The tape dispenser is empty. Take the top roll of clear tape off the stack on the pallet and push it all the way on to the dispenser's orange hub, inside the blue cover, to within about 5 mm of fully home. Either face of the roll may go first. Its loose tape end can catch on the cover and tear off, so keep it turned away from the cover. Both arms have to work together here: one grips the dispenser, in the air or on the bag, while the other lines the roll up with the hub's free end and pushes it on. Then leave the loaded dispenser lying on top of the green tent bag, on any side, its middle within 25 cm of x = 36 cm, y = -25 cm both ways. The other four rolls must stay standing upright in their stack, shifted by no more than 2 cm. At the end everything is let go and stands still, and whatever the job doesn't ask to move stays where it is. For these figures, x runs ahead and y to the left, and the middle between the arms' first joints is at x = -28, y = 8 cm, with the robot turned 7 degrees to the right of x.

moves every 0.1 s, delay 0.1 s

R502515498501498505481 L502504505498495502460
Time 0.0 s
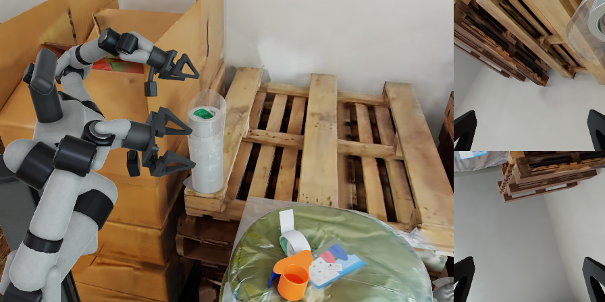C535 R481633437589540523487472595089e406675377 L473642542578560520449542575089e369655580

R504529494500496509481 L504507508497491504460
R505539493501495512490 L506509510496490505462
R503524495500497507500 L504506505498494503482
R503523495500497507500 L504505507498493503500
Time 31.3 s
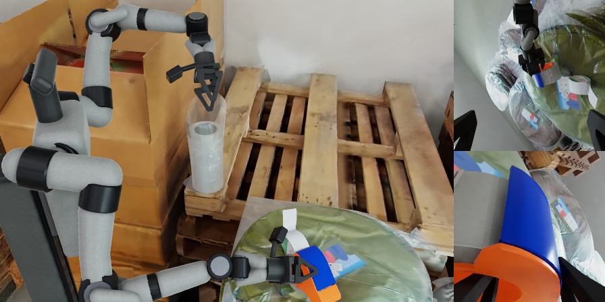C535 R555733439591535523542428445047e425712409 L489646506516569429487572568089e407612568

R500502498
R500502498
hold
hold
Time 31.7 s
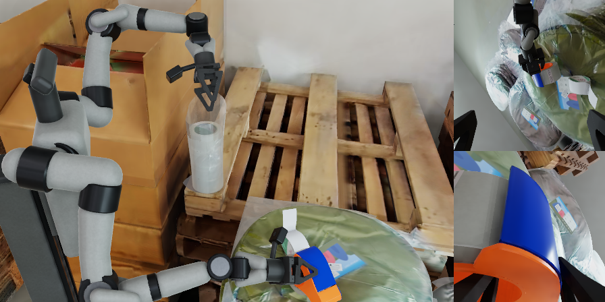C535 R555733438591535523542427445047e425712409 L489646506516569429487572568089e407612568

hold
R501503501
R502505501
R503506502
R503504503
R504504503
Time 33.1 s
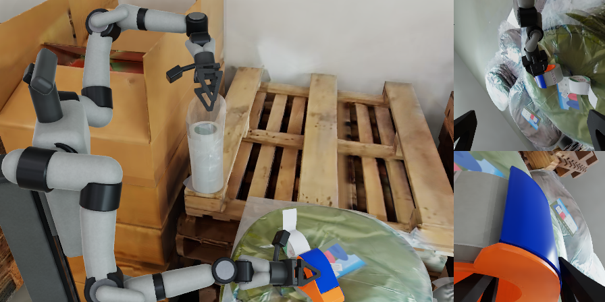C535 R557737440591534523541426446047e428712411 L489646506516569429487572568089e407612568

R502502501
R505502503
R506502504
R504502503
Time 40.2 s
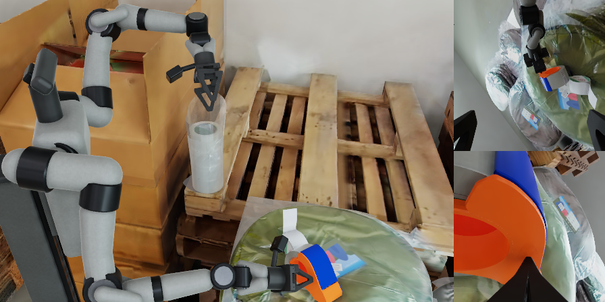C535 R556741438591534523541426446000e426712411 L489646506516569429487572568089e407612568

hold
R494500496500500500540
R487499492500500500540
R482498489500500500540
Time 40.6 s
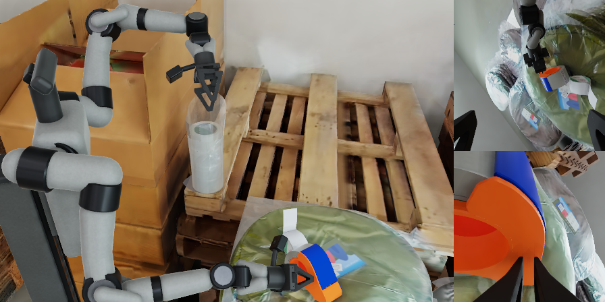C535 R555740439591533524540426446019e425712410 L489646506516569429487572568089e407612568

R481500484500501501540
R482492486500501502529
R482485488500500502515
R484481488
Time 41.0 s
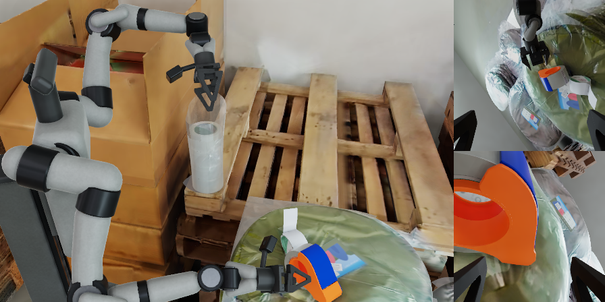C535 R548735435592532524540426446071e417713406 L489646506516569429487572568089e407612568

R484482487
R489493492
R495501496
R498504498
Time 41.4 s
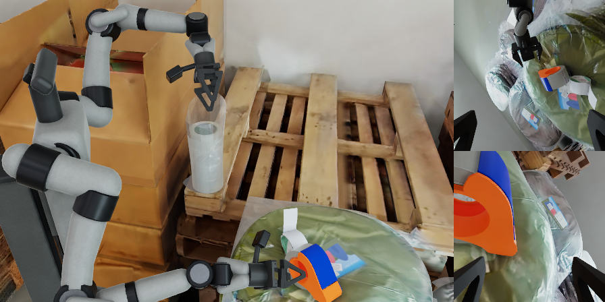C535 R544729432592531524539425447071e413713403 L489646506516569429487572568089e407612568

R498504497
R498504497
R498504498
R499503499
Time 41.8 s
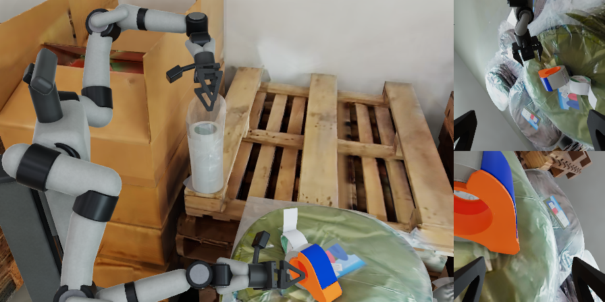C535 R544730432592532524540426446071e413713403 L489646506516569429487572568089e407612568

hold
hold
hold
hold
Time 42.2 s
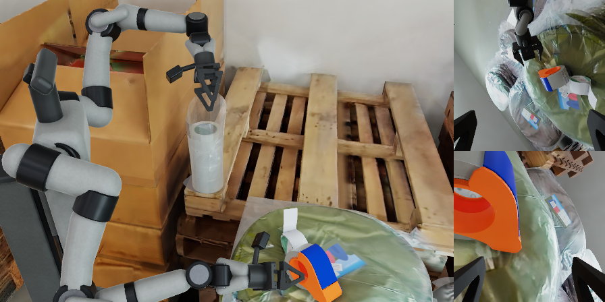C535 R543730432591533524540426446071e413713403 L489646506516569429487572568089e407612568

hold
hold
hold
hold
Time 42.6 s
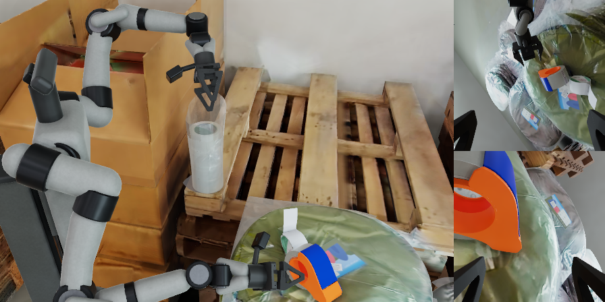C535 R543730432591533524541426446071e413713403 L489646506516569429487572568089e407612568

hold
hold
hold
hold
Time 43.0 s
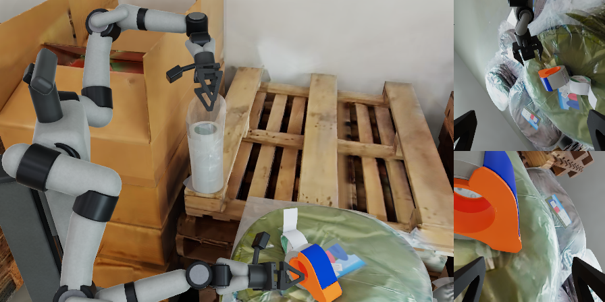C535 R543730432591533524541426446071e413713403 L489646506516569429487572568089e407612568

done
